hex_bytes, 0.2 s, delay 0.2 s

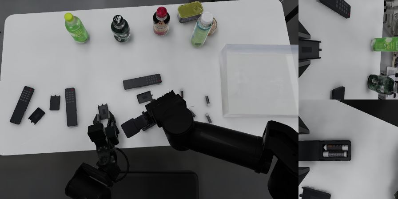R 25 818 102, 1 100 1, -50 0 87, 56. L -187 835 101, -21 52 83, 97 0 25, 37. Camera 853, -2 98 20, 100 2 0

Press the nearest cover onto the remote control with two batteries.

7E28267458108277F979E87C80D7957E17F7833CC5
